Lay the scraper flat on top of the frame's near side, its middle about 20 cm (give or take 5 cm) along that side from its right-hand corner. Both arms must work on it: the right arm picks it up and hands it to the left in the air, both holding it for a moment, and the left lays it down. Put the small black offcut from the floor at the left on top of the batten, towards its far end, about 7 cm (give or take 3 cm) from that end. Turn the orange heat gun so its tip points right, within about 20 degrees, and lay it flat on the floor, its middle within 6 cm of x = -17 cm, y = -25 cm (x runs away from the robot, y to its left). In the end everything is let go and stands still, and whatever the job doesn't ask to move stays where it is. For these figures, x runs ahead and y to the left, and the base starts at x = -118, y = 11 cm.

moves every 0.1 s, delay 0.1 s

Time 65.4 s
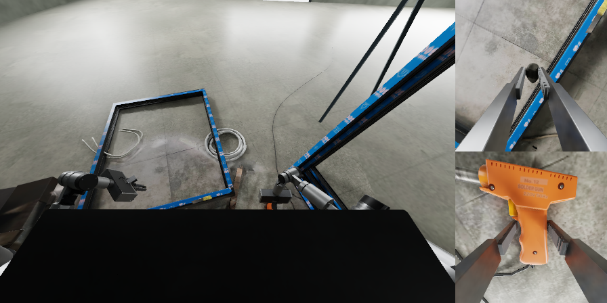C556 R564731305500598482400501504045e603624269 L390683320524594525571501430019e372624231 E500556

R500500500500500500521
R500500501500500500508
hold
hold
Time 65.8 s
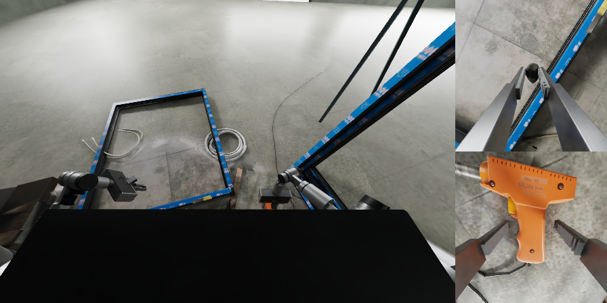C556 R563731305500598483400501504067e603624269 L390683320524594525571501430019e372624231 E500556

hold
R500489500
R500476500
R501464500
R501456500
R501453501
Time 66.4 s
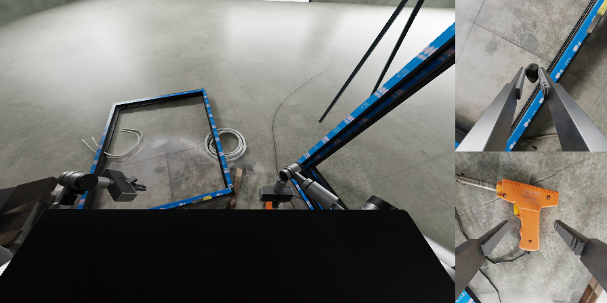C556 R563722305500598482400500504067e607623269 L390683320524594525571500430019e372624231 E500556

R501453501
R501461501
R501469501
R501484500
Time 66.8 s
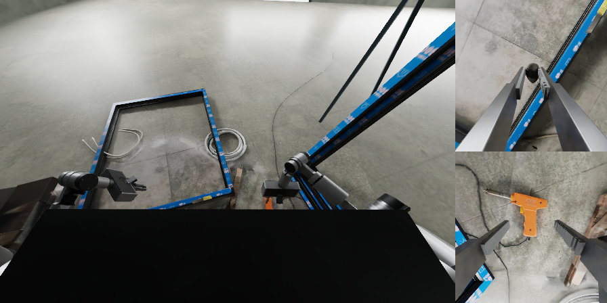C556 R563701305500598482400500504067e613621271 L390683320524594525571500430019e372624231 E500556

R501496500
hold
hold
hold
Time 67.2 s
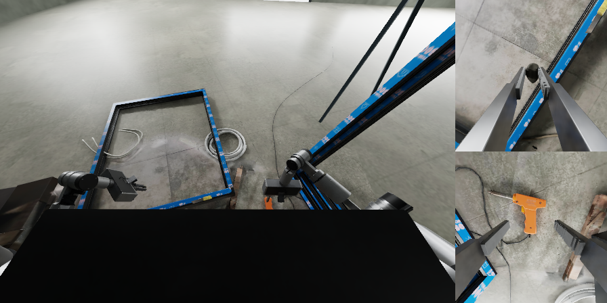C556 R563698305500599483400500504067e614620271 L390683320524594525571500430019e373624232 E500556

B502495495
B504490490
B506485486
B507483483
B507482482
B507482482
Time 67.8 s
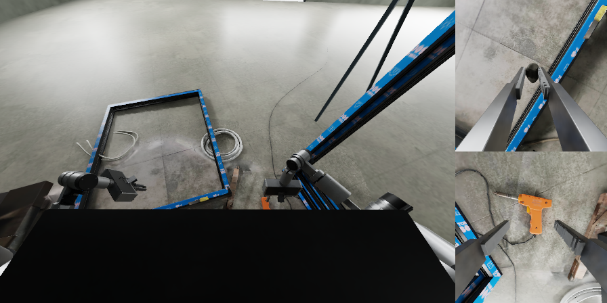C556 R562699306500599483400500503067e614621272 L390684319524594525572500430019e373625231 E500556

B507482482
B507483482
B507483482
B507483482
